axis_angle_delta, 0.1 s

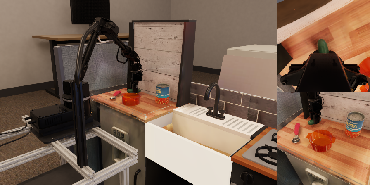R 368 129 25, -2 -1 -100, -42 -91 1, 20. Camera -329 -728 346, 62 73 -29, 76 -65 0

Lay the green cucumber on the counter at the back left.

position: 0.1 0.1 -0.8; rotation: 0.00 -0.01 1.00 5.4; gripper: 1.4
